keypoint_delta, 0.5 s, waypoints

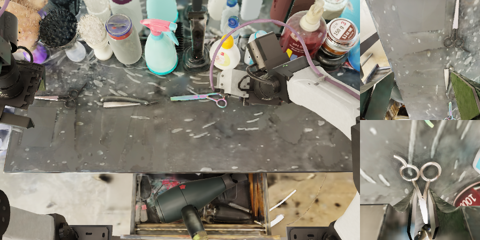R 188 822 358, -12 95 29, 9 -28 96, 18. L -356 689 282, -30 95 2, 14 2 99, 86. Camera 848, -4 94 33, 100 4 0

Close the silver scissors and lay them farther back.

R501502498499504483501497511 L500500500501500504499500495
